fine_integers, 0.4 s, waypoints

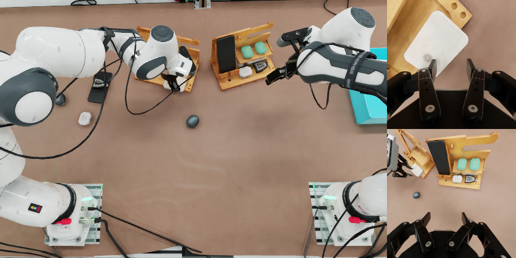R 416 -258 217, 8 32 -95, 41 -87 -26, 88. L 480 142 62, 1 2 -100, -91 -42 -1, 49. Camera -48 26 1045, 32 2 -95, -1 -100 -3
41637,-25799,21713,-27759,-5846,-2108,8814,48027,14157,6186,-26266,16860,77,4918

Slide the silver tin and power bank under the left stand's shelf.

41639,-25801,21713,-27760,-5849,-2111,8820,44736,15256,7007,-30022,9307,-300,4954
